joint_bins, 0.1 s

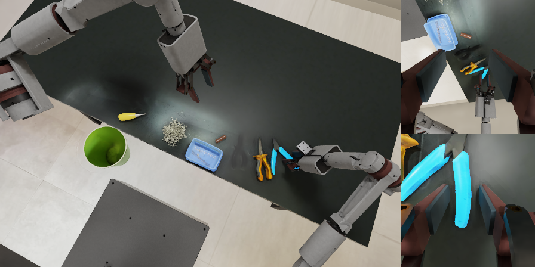R joints 134 -72 -85 -67 25 107 -70, 573 -404 20, 12 23 -97, 89 -46 0, 36. L joints -153 -109 137 -59 -52 100 -136, 566 -75 258, -9 -33 -94, 97 -24 -1, 50. Camera 310 -190 831, 25 12 -96, 42 -91 0

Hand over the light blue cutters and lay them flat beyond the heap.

128 128 128 128 128 128 128 117 128 128 128 128 128 128 128 168
